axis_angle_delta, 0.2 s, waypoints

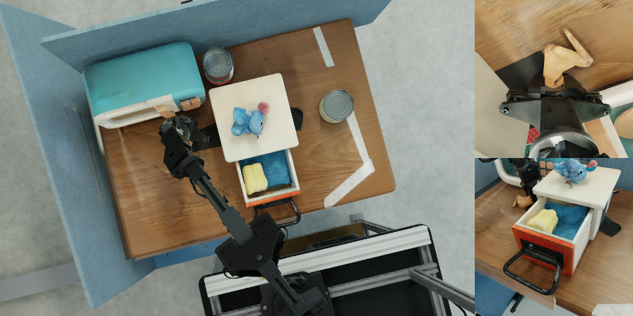R 389 143 15, 13 -5 -99, 42 91 1, 23. Camera 264 67 1071, 5 -1 -100, -22 -98 0

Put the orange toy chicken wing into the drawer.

position: -0.6 0.2 1.3; rotation: 0.00 -0.08 1.00 0.7; gripper: 0.0
